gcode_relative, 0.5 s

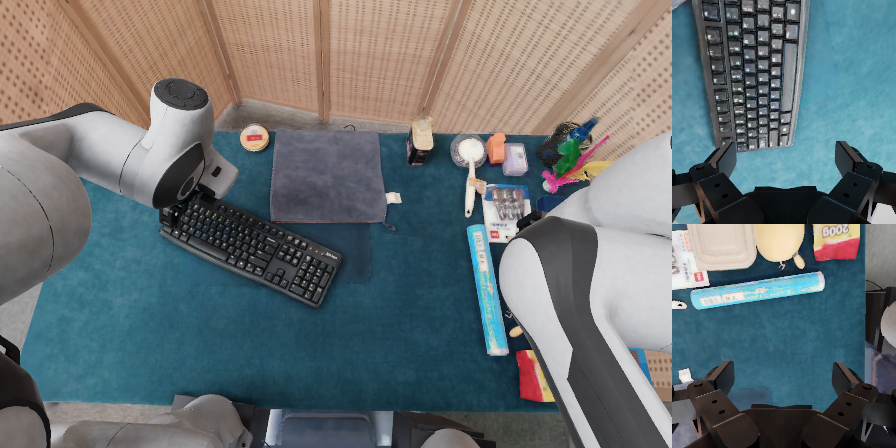R 325 -257 309, -3 2 -100, -100 1 3, 85. L 427 356 170, -13 30 -95, -95 23 20, 85. Camera 147 7 872, 37 5 -93, 13 -99 0

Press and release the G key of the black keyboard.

T2 G91 G1 X0.4 Y0.2 Z0.1 A0.0 B0.1 C-0.1 S84.9
